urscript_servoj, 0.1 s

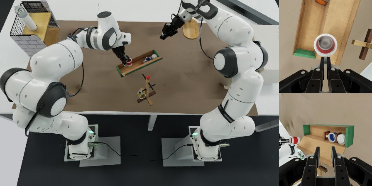R joints -4 27 17 -86 35 99 -22, 593 -126 191, -31 64 -71, 30 -64 -71, 26. L joints -12 -9 -21 -128 -19 119 26, 411 125 166, -12 -19 -97, -71 -67 22, 7. Camera -203 21 1079, 40 0 -92, 1 -100 0
servoj([-0.0768, 0.4657, 0.3013, -1.5041, 0.6188, 1.7255, -0.3913]) # right
rq_move(180) # right
servoj([-0.2027, -0.1645, -0.3722, -2.2316, -0.3282, 2.0716, 0.4572]) # left
rq_move(233) # left

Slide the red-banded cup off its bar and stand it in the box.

servoj([-0.2196, -0.0801, -0.4093, -2.1919, -0.2334, 2.1844, 0.4830]) # left
rq_move(255) # left
